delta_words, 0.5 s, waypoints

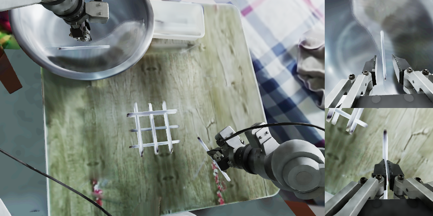R 336 788 123, -15 97 20, 81 0 59, 7. L -14 743 416, 24 96 17, 17 13 -98, 26. Camera 848, 24 93 29, 97 -25 0

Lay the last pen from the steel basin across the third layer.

R left 110 up 10 away 20 ccw 43 close 7 L left 8 down 66 away 4 tipaway 0 open 1
